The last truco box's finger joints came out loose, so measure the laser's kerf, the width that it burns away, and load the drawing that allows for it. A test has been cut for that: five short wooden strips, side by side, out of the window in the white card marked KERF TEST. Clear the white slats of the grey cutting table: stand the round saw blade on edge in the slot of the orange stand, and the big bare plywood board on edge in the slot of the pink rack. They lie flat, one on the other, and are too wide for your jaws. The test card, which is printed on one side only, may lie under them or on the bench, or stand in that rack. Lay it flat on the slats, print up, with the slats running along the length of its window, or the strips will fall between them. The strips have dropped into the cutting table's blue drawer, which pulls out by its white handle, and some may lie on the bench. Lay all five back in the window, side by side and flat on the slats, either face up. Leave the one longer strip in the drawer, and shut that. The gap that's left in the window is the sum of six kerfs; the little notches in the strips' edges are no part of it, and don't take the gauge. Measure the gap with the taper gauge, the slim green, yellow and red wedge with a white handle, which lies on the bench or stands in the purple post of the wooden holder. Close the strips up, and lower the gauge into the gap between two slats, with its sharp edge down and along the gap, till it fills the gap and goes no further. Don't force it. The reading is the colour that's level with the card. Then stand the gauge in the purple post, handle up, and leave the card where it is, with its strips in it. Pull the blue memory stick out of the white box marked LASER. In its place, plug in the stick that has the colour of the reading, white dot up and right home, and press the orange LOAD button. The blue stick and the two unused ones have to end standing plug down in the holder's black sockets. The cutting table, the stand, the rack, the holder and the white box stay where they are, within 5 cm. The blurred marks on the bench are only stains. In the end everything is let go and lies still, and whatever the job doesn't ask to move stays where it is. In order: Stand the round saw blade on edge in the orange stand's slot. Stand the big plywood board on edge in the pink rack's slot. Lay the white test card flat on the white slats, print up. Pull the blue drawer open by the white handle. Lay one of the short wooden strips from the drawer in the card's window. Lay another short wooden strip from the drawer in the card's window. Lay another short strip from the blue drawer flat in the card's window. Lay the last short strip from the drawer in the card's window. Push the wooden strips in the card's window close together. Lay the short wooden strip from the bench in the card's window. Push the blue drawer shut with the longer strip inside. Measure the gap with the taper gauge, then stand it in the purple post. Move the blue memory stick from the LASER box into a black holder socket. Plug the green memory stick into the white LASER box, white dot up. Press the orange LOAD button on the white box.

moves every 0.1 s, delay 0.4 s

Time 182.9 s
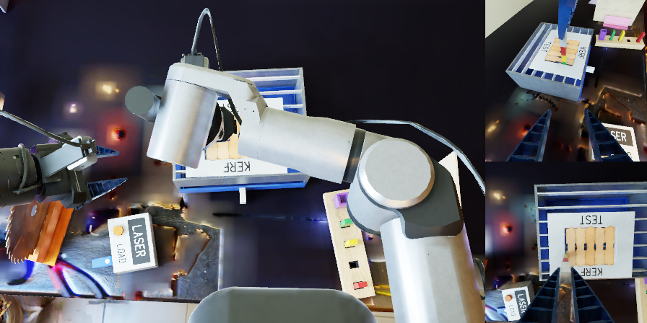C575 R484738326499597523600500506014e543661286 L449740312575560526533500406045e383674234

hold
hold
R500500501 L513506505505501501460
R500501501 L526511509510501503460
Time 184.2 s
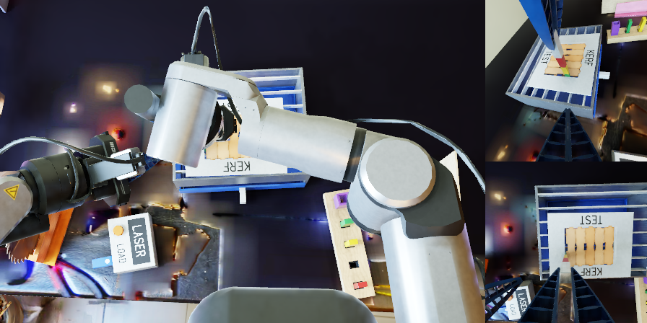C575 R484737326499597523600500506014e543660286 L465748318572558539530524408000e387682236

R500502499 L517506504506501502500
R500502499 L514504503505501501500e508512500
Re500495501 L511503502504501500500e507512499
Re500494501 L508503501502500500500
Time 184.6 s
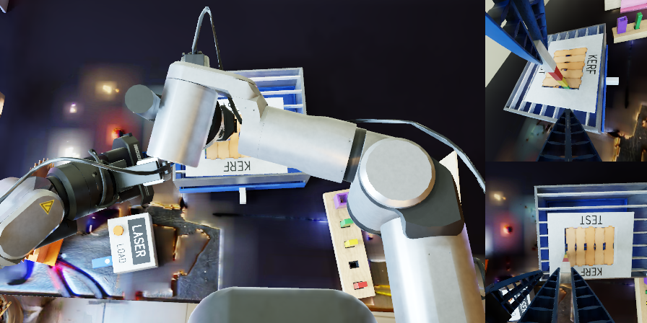C575 R484737326499597523600500505014e543660286 L473751320571556544528534410000e390687238

R501499502 L504505502
R501498502 L503506501501500500500
R500498502 L502505501
R500499502 L502506500
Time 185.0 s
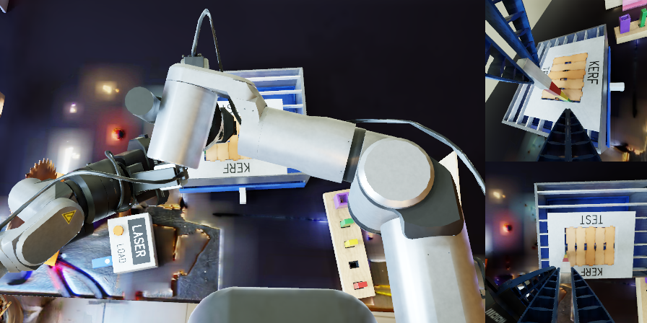C575 R483738325499597522600500506014e543660286 L478753321571554546527540412000e392691239

L502507500501500501500
L501505501
L501502500
hold
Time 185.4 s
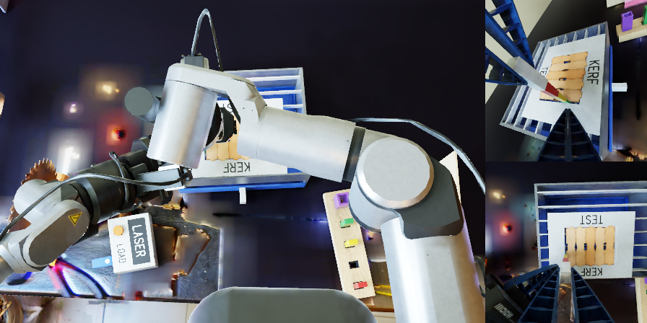C575 R484738326499597523600500506014e543659286 L479755321570553547527542413000e394692239

hold
hold
L501502500
L501504500
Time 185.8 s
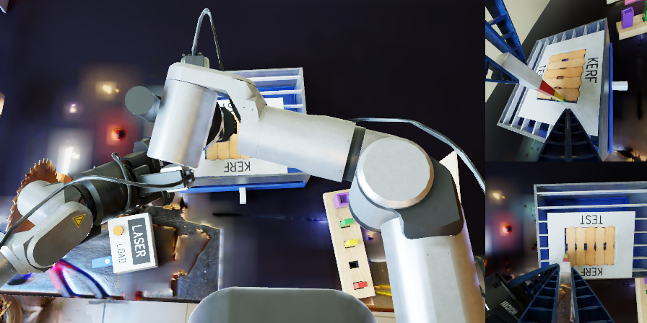C575 R484738326499597523600500506014e543659286 L479756322570553548526543413000e394693239

L500504500
L499504500
L499504500
L500504500
L500503500
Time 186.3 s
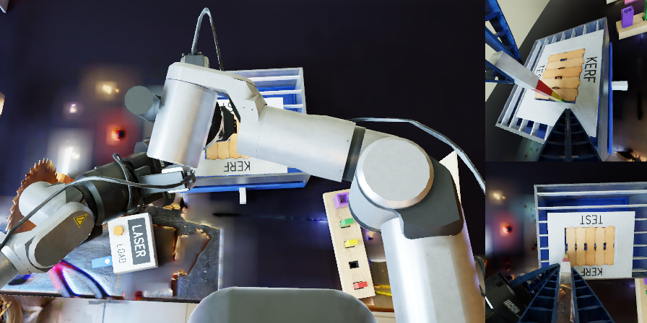C575 R484738326499597523600500506014e543659286 L480757321570553548526543413000e395694239

L500504500
L499504500
L500500500
hold
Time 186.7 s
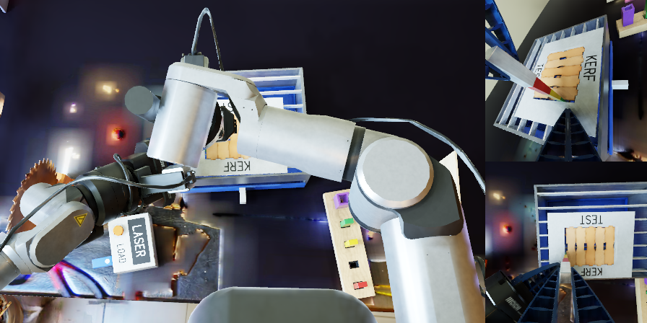C575 R484738326499597523600500506014e543659286 L480758322570553548526543414000e395694239

hold
hold
hold
R500498500 L500501500
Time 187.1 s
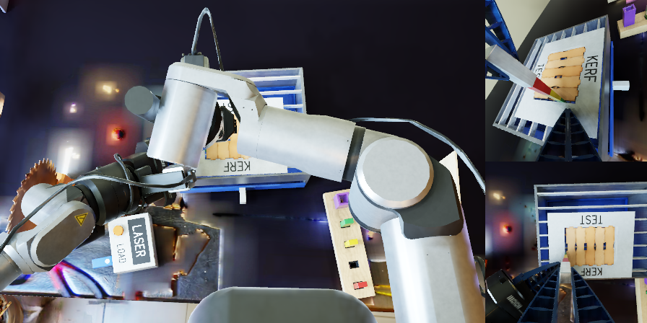C575 R484738326499597523600500506014e543659286 L480758322570553548527543414000e395695239

R500496500
R500495500
R500495500
R501490500
R501484500
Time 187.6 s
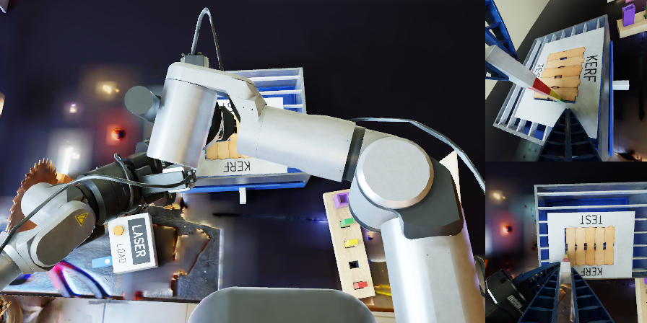C575 R483738326499597523600500506014e543659286 L480758322570553548527543414000e395695239

R502481501 L496487496498500502500
R504480501 L492474491495500504500
R504486501 L493474494498501504500
R516493497500499500490 L488484489497500504536
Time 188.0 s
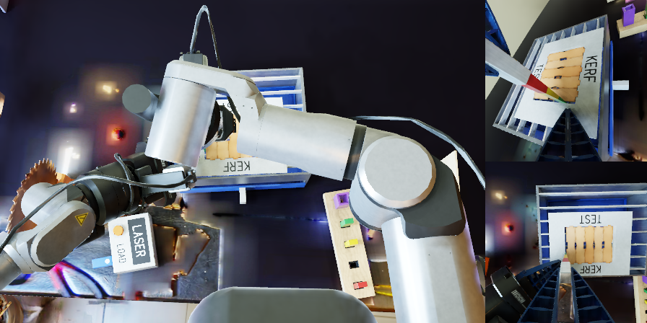C575 R483735325499597523600500506014e543658286 L480758322570553548527543414000e395694239

R530498491 L480492479494500505536
R537500490500499500490 L476493475493500506526
R536501490 L476495474493500506507
R537501490500498500490 L476497474493500506500
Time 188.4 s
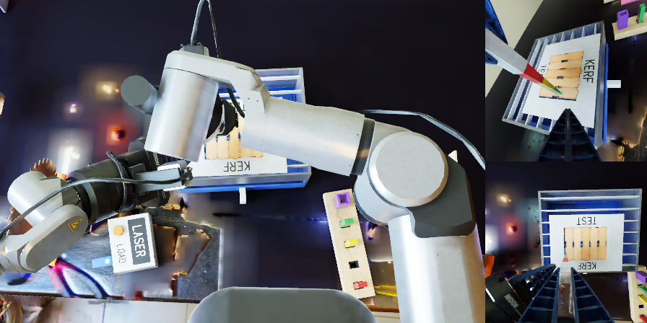C575 R485728325499597523600500507014e546654287 L477751319567559545525539411005e391688239

R537501490 L475499473492499506500
R523501494 L485499484495500504500
R522502494499499500490e523506496 L485501484496500504500
R529502492e530506493 L480503478494500505500
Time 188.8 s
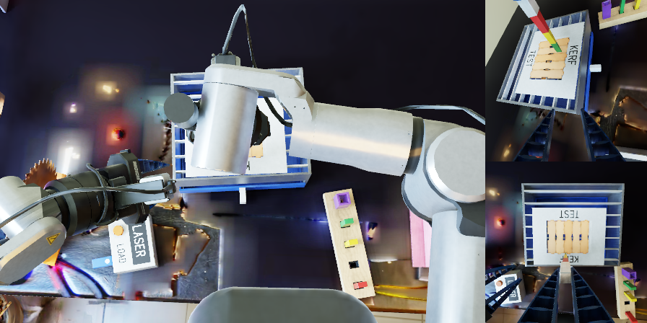C575 R498728321498597523600500509014e560653287 L467750309562569538522532408035e385678236

R537503490 L475505472492500506500
R523501493 L486503483496500503500
R522503494500499500490 L486506484496500503500
R528504492 L482510479494500505500
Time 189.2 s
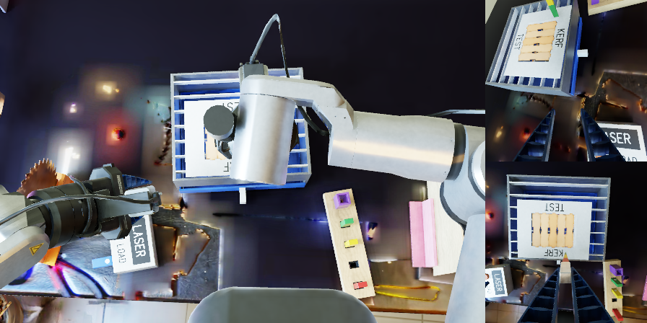C575 R508728318497597523599500512014e571654286 L459750301556576532520525405035e382670233

R536506490500499500490 L477513475492499506500
R522504493 L487508483495500503500
R522506494 L488511485495500503500
R528509492500499500490 L483517481494499505500
